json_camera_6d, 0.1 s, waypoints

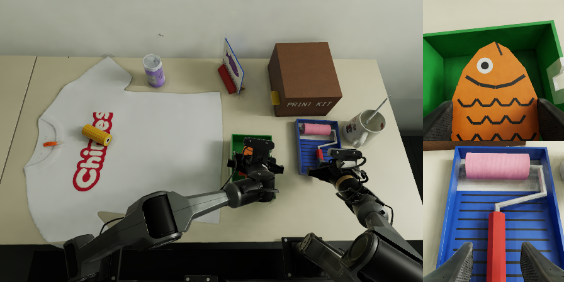R 364 67 848, 1 -36 93, 100 5 1, 43. L 131 56 857, 3 -24 97, 99 13 0, 73. Camera 874, 3 -39 -92
{"right": {"position": [0.364, 0.067, 0.848], "rotation": [0.052, -0.930, -0.363, 0.999, 0.052, 0.010], "gripper": 0.043}, "left": {"position": [0.131, 0.056, 0.857], "rotation": [0.120, -0.963, -0.241, 0.992, 0.125, -0.005], "gripper": 0.073}}

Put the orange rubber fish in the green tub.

{"right": {"position": [0.363, 0.067, 0.848], "rotation": [0.046, -0.927, -0.372, 0.999, 0.044, 0.012], "gripper": 0.044}, "left": {"position": [0.131, 0.063, 0.867], "rotation": [0.121, -0.963, -0.239, 0.992, 0.127, -0.009], "gripper": 0.056}}
